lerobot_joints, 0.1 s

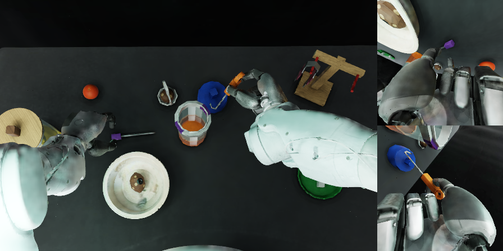R joints 133 -15 -68 105 41 -43 7, 528 -97 190, 37 66 -65, -51 73 45, 12, tips -47 -82 195, -47 -105 196, -26 -72 102, -8 -80 92, 10 -87 83. L joints 120 -9 -97 100 -7 -50 19, 450 216 54, 4 -25 -97, 99 15 0, 31, tips -45 77 193, -44 116 193, -23 77 100, -6 82 91, 13 89 80. Camera 243 18 951, 24 -1 -97, -3 -100 0
{"right_j1.pos": 132.9, "right_j2.pos": -15.3, "right_j3.pos": -67.7, "right_j4.pos": 105.0, "right_j5.pos": 41.0, "right_j6.pos": -42.9, "right_j7.pos": 7.4, "right_grip.pos": 13, "right_thumb_x.pos": -47.3, "right_thumb_y.pos": -82.0, "right_thumb_z.pos": 194.6, "right_index_x.pos": -47.2, "right_index_y.pos": -105.2, "right_index_z.pos": 196.3, "right_middle_x.pos": -26.0, "right_middle_y.pos": -71.7, "right_middle_z.pos": 102.3, "right_ring_x.pos": -8.1, "right_ring_y.pos": -79.8, "right_ring_z.pos": 91.7, "right_little_x.pos": 9.8, "right_little_y.pos": -87.2, "right_little_z.pos": 82.9, "left_j1.pos": 119.6, "left_j2.pos": -8.6, "left_j3.pos": -96.8, "left_j4.pos": 100.0, "left_j5.pos": -7.0, "left_j6.pos": -49.5, "left_j7.pos": 18.5, "left_grip.pos": 31, "left_thumb_x.pos": -45.4, "left_thumb_y.pos": 77.0, "left_thumb_z.pos": 193.4, "left_index_x.pos": -44.4, "left_index_y.pos": 115.9, "left_index_z.pos": 192.9, "left_middle_x.pos": -23.0, "left_middle_y.pos": 77.2, "left_middle_z.pos": 100.2, "left_ring_x.pos": -5.6, "left_ring_y.pos": 82.4, "left_ring_z.pos": 90.6, "left_little_x.pos": 13.3, "left_little_y.pos": 88.8, "left_little_z.pos": 80.2}

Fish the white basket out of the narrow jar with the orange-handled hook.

{"right_j1.pos": 133.8, "right_j2.pos": -15.3, "right_j3.pos": -68.7, "right_j4.pos": 106.6, "right_j5.pos": 43.4, "right_j6.pos": -44.4, "right_j7.pos": 6.8, "right_grip.pos": 0, "right_thumb_x.pos": -47.5, "right_thumb_y.pos": -81.7, "right_thumb_z.pos": 194.7, "right_index_x.pos": -47.1, "right_index_y.pos": -105.2, "right_index_z.pos": 196.3, "right_middle_x.pos": -26.0, "right_middle_y.pos": -71.7, "right_middle_z.pos": 102.3, "right_ring_x.pos": -8.2, "right_ring_y.pos": -79.9, "right_ring_z.pos": 91.6, "right_little_x.pos": 9.8, "right_little_y.pos": -87.2, "right_little_z.pos": 82.9, "left_j1.pos": 119.6, "left_j2.pos": -8.6, "left_j3.pos": -96.8, "left_j4.pos": 100.0, "left_j5.pos": -7.0, "left_j6.pos": -49.5, "left_j7.pos": 18.5, "left_grip.pos": 33, "left_thumb_x.pos": -45.4, "left_thumb_y.pos": 77.4, "left_thumb_z.pos": 193.3, "left_index_x.pos": -44.2, "left_index_y.pos": 115.3, "left_index_z.pos": 192.7, "left_middle_x.pos": -23.0, "left_middle_y.pos": 77.3, "left_middle_z.pos": 100.1, "left_ring_x.pos": -5.7, "left_ring_y.pos": 82.4, "left_ring_z.pos": 90.5, "left_little_x.pos": 13.3, "left_little_y.pos": 88.8, "left_little_z.pos": 80.2}
